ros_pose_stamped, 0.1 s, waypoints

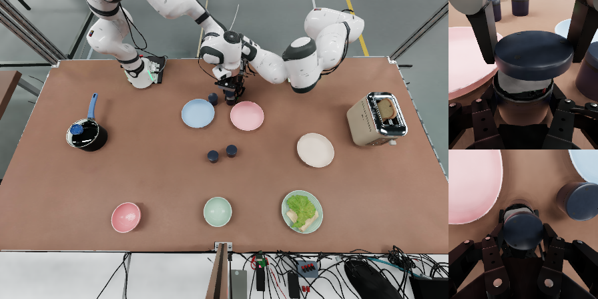R 164 46 84, -1 -1 -100, -28 -96 1, 59. L 172 51 22, 89 -27 -37, -29 -96 0, 60. Camera 822 24 940, -33 -1 -94, 0 100 -1
right_pose: {position: {x: 0.1639, y: 0.0459, z: 0.0841}, orientation: {x: 0.990, y: -0.140, z: -0.002, w: 0.004}}
right_gripper: {position: 0.0595}
left_pose: {position: {x: 0.1720, y: 0.0513, z: 0.0216}, orientation: {x: 0.818, y: -0.120, z: 0.557, w: 0.082}}
left_gripper: {position: 0.0599}

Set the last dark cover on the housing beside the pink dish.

right_pose: {position: {x: 0.1696, y: 0.0513, z: 0.0720}, orientation: {x: 0.989, y: -0.148, z: 0.002, w: 0.008}}
right_gripper: {position: 0.0454}
left_pose: {position: {x: 0.1721, y: 0.0516, z: 0.0216}, orientation: {x: 0.818, y: -0.121, z: 0.556, w: 0.082}}
left_gripper: {position: 0.0447}
